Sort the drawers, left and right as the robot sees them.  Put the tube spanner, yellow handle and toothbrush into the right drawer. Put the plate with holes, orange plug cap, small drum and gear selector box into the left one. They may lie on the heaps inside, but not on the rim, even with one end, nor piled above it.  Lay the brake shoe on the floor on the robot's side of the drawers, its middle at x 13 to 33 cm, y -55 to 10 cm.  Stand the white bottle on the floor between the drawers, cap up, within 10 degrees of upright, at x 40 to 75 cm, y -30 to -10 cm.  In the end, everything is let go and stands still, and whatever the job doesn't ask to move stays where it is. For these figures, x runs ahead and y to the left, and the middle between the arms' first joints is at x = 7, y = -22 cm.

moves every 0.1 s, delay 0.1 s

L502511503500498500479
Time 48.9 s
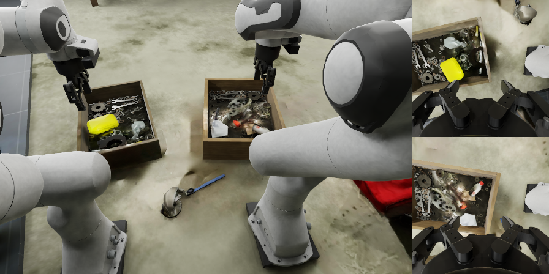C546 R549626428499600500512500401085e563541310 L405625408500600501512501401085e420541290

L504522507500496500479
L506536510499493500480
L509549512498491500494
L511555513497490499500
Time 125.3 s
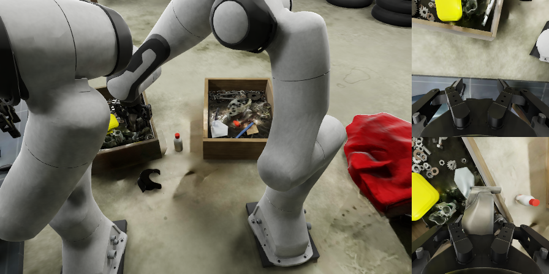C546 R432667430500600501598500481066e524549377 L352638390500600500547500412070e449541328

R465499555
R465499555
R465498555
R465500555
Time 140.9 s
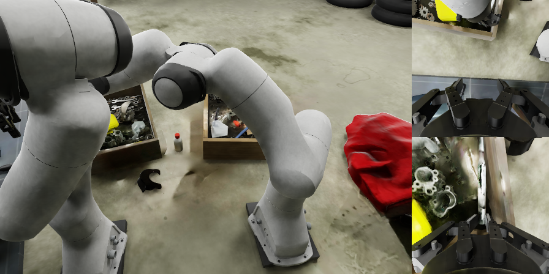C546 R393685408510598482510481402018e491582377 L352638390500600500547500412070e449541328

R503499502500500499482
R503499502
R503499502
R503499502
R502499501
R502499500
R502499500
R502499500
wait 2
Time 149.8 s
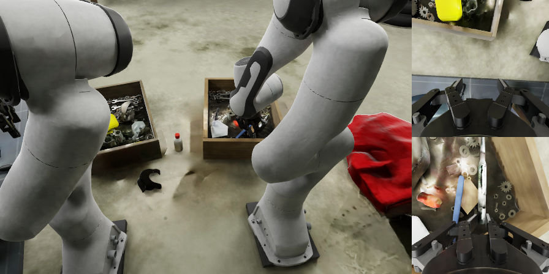C546 R551686430521598497584481449018e557535361 L352638390500600500547500412070e449541328

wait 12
R499498500500500500514
R499498500500500500514
R499498500500500500514
R499498500500500500506
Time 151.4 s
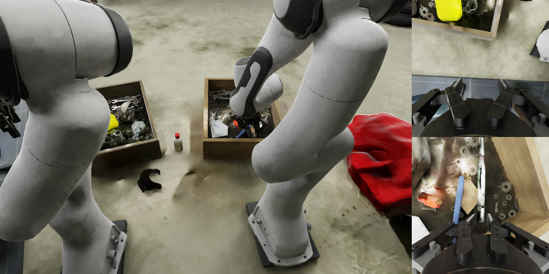C546 R551686430520598497584481449031e557535361 L352638390500600500547500412070e449541328

R500499499
R500500498
R500500498
R500500497
R500500497
R500500498
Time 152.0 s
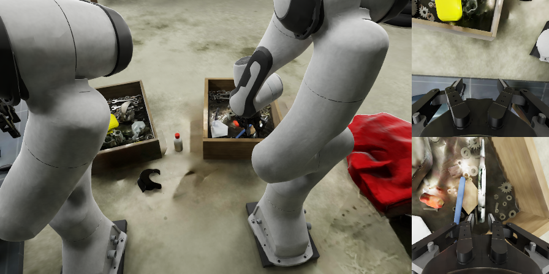C546 R551686430521598497584481449031e557535361 L352638390500600500547500412070e449541328

hold
R499490501500502500500
R498480503501503500500
R501478513502506501534
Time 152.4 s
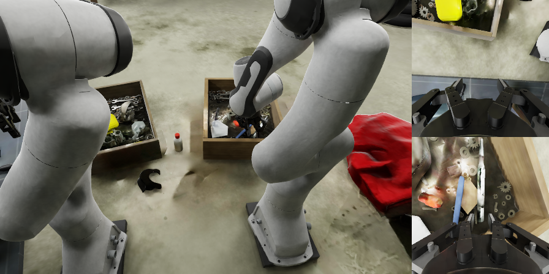C546 R551684430521598497583480448031e557535359 L352638390500600500547500412070e449541328

R504478523503509501534
R508483530504515501533
R512489533504520501521
R516494538504523501510
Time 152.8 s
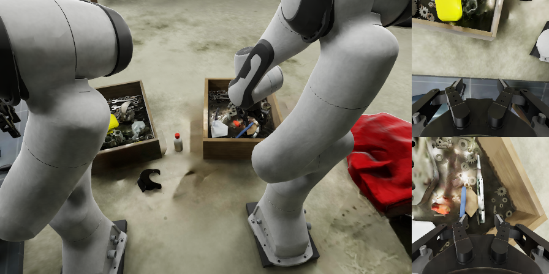C546 R551677436520598499577484438065e559534356 L352638390500600500547500412070e449541328

R520498541504525501500
R523501545503525501500
R524504549503525500500
R525507551502524500500
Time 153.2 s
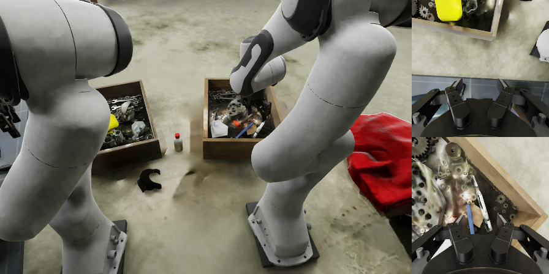C546 R556673446517599500559490420065e559535359 L352638390500600500547500412070e449541328

R525508552502524499500
R525508552502524499500
R525508553502524499500
R524508552503524500500
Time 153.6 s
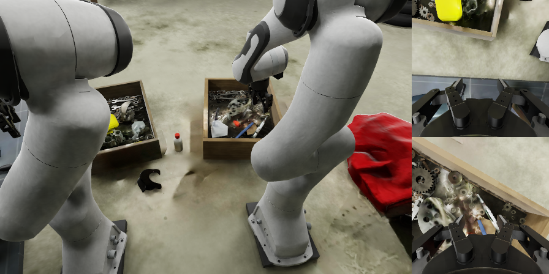C546 R561670459516599500539493408065e557536366 L352638390500600500547500412070e449541328

R525508551503525500500
R524509547503525500500
R523510543503525499500
R518512533502518499500
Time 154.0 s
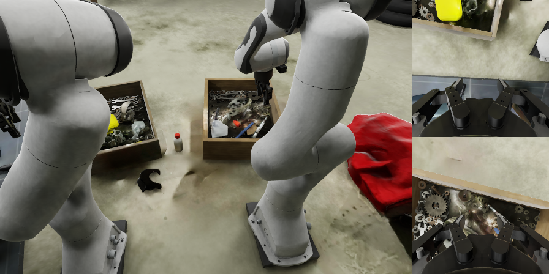C546 R566669470515599501515498401065e556539373 L352638390500600500547500412070e449541328

R516513529501513499500
R515514526500510499500
R516513525500508499500
R516513523500507499500
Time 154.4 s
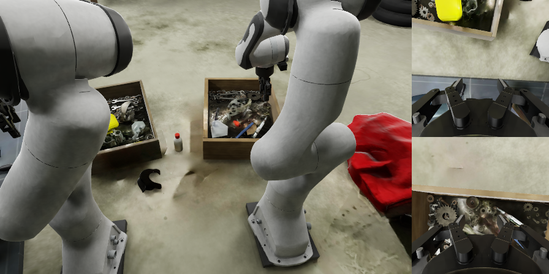C546 R569669476515599501504500400065e555541378 L352638390500600500547500412070e449541328

R515516519500505499500
R514519515499504499500
R512522513499503499500
R512523512499503500500
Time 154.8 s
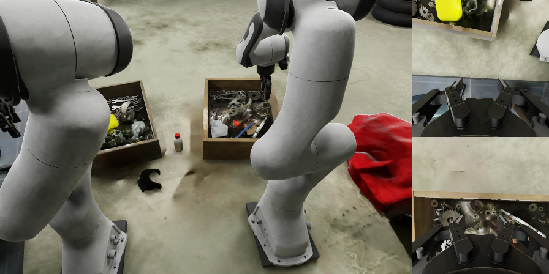C546 R570670479516599501500500400065e555542381 L352638390500600500547500412070e449541328

R512523512500503500500
R511520512
R511518512
R509515512
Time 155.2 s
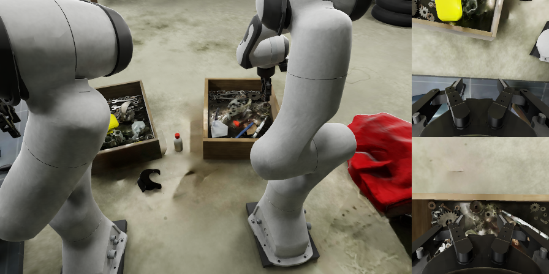C546 R571672479515599499498500400065e554543382 L352638390500600500547500412070e449541328

R509514512
R509513511
R509513511
R508513509
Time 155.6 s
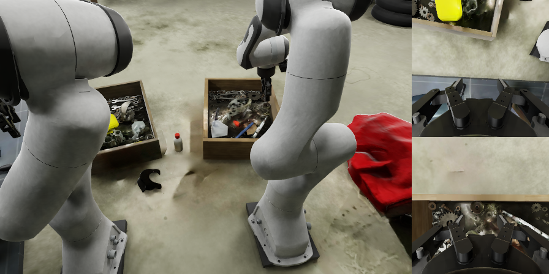C546 R572673480515599500498500400065e554544384 L352638390500600500547500412070e449541328

R506511507
R503507504
R500502502
R498497500
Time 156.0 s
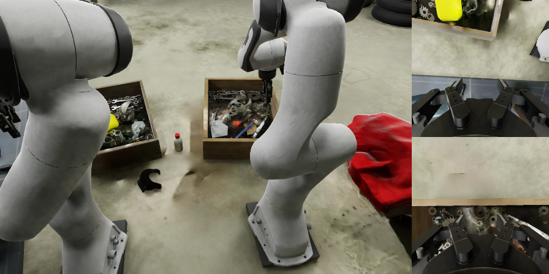C546 R574677482516599500497500400065e554546387 L352638390500600500547500412070e449541328

R498495499
R498495498
R498496497
R498496496
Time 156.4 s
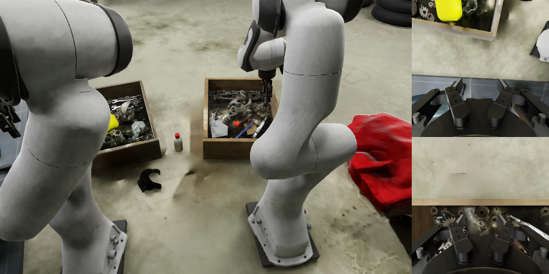C546 R574677483516599500498501400065e554546387 L352638390500600500547500412070e449541328

R498497496
R498497496
R499497496
R499497495
R500498495
R500500495
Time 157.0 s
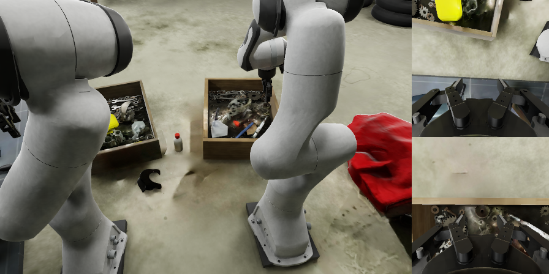C546 R573676483516599501498501400065e554546387 L352638390500600500547500412070e449541328

R500501495
R500501497
hold
hold
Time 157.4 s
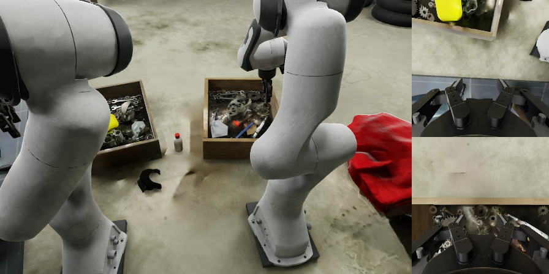C546 R573676481515599500498500400065e554545386 L352638390500600500547500412070e449541328

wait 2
R501503501
R501506501
R502509501
R502511502
R503513503
R503515504
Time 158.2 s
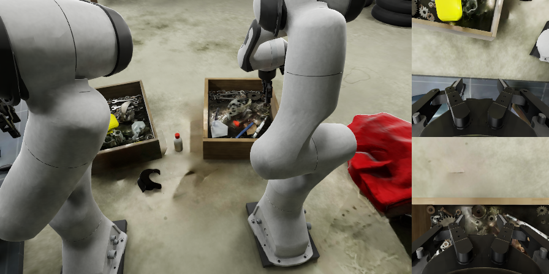C546 R573676480515599499497500400065e554545386 L352638390500600500547500412070e449541328

R504517506
R504519507
R505520508
R505521508
